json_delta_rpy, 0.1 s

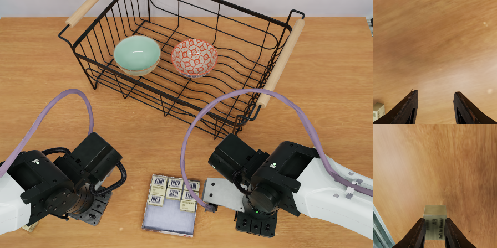R 166 -133 69, 6 0 -100, 98 -21 5, 19. L 194 185 70, 24 7 -97, -35 -92 -15, 36. Camera 0 -9 721, 49 0 -87, 0 -100 0

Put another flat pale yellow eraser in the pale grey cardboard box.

{"right": {"position": {"x": 3.2, "y": 27.3, "z": -0.1}, "rotation": {"roll": -0.3, "pitch": -2.2, "yaw": 1.6}, "grip": 0.13}, "left": {"position": {"x": -1.9, "y": 16.2, "z": 0.1}, "rotation": {"roll": -2.1, "pitch": 0.6, "yaw": 10.2}, "grip": 0.56}}
